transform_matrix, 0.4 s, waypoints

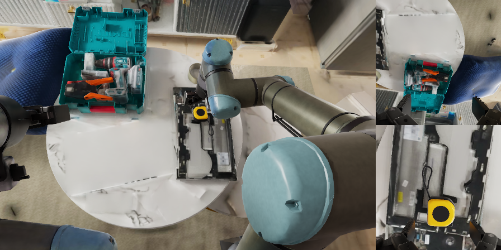R 531 -112 110, 0 0 -100, 1 100 0, 80. L 367 293 502, 47 2 -88, -2 100 1, 88. Camera 133 90 963, 36 -15 -92, -17 -98 9
right matrix: -1.000 0.012 0.004 0.531 0.012 1.000 -0.001 -0.112 -0.004 -0.001 -1.000 0.110; gripper: 0.080
left matrix: -0.884 -0.019 0.467 0.367 -0.013 1.000 0.016 0.293 -0.468 0.008 -0.884 0.502; gripper: 0.088

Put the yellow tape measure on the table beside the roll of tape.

right matrix: -1.000 0.011 0.005 0.529 0.011 1.000 -0.001 -0.112 -0.005 -0.001 -1.000 0.047; gripper: 0.071
